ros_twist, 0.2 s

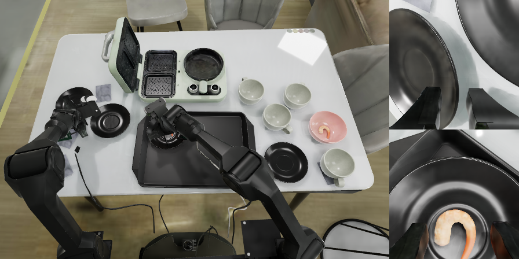R 415 97 40, 31 24 -92, 60 -80 -1, 52. L 474 436 37, 52 26 -82, -74 -35 -58, 20. Camera 7 -13 856, 44 1 -90, -1 -100 -1

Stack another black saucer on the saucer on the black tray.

right_twist: {linear: {x: -0.001, y: -0.003, z: -0.038}, angular: {x: -0.01, y: 0.02, z: 0.01}}
right_gripper: {position: 0.053}
left_twist: {linear: {x: 0.011, y: 0.008, z: -0.037}, angular: {x: -0.01, y: 0.01, z: 0.00}}
left_gripper: {position: 0.020}
